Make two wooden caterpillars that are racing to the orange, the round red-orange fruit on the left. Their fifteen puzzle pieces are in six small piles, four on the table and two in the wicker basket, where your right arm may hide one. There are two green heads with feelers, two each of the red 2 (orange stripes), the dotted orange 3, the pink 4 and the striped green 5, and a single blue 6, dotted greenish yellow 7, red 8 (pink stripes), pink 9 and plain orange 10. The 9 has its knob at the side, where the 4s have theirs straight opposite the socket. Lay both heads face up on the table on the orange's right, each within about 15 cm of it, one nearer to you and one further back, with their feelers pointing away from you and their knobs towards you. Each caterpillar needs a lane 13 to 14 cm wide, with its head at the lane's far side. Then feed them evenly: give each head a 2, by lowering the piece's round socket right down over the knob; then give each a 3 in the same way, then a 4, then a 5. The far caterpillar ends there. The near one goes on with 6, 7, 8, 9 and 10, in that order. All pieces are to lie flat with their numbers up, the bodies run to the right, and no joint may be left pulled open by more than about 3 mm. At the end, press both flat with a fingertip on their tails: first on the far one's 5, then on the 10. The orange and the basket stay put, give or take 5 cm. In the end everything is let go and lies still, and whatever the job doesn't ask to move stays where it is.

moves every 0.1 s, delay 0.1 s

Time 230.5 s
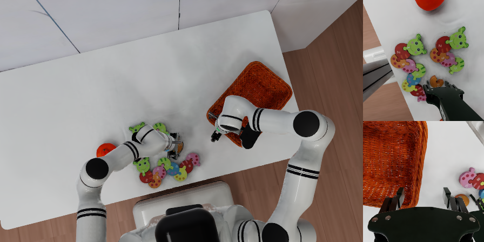C582 R532821288500600500446500416062e573706277 L497851276524597499505500600063e442739250

L501502499500500500494
L501501499500500500477
L501501500500501500480
L501500500500501500489
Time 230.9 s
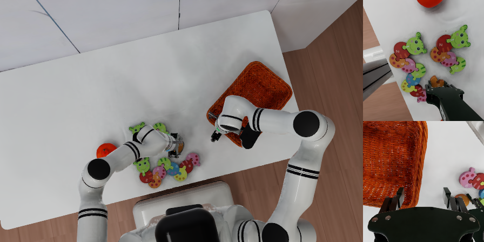C582 R532821288500600500446500416062e573706277 L497851275524597499505500600049e443740249

L500500499500500500490
L500500499500500500490
L499500501500500500490
L499500502
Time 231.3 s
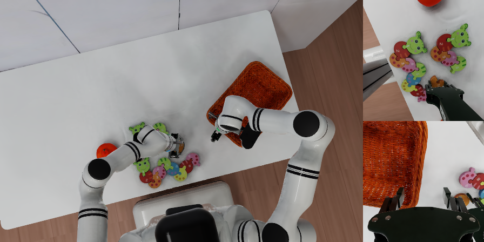C582 R532821288500600500446500416062e573706277 L497851275524597499505500600049e443740249

hold
hold
L501500498
hold
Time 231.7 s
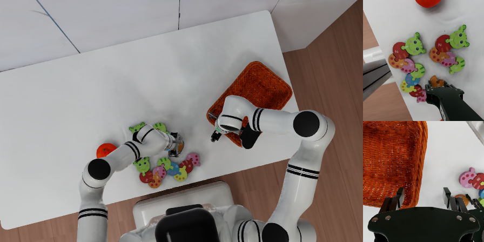C582 R532821288500600500446500416062e573706277 L497851275524597499505500600049e443740249

hold
hold
L500493500
L500486500
L507481496501502500490
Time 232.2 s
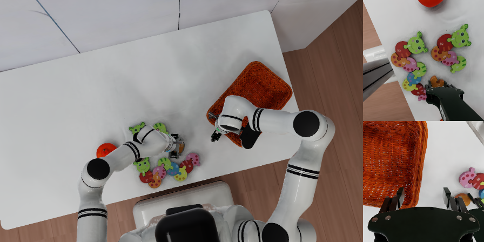C582 R532821288500600500446500416062e573706277 L498849274525597498505501600049e443738250

L515480489501503500490
L530485477501507500490
L540490470502509499490
L543498466501510498490
